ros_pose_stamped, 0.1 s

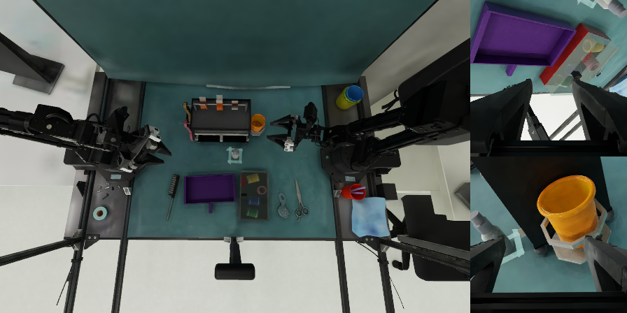R 96 -145 103, 20 94 -28, 89 -30 -35, 66. L -38 222 221, -9 -58 -81, 53 -72 45, 34. Camera -154 5 783, 21 -1 -98, 1 -100 1
right_pose: {position: {x: 0.0959, y: -0.1448, z: 0.1027}, orientation: {x: -0.706, y: -0.377, z: -0.387, w: 0.458}}
right_gripper: {position: 0.0660}
left_pose: {position: {x: -0.0377, y: 0.2220, z: 0.2209}, orientation: {x: 0.918, y: 0.252, z: -0.126, w: 0.280}}
left_gripper: {position: 0.0336}

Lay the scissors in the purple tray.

right_pose: {position: {x: 0.0844, y: -0.1406, z: 0.1036}, orientation: {x: -0.757, y: -0.336, z: -0.315, w: 0.463}}
right_gripper: {position: 0.0665}
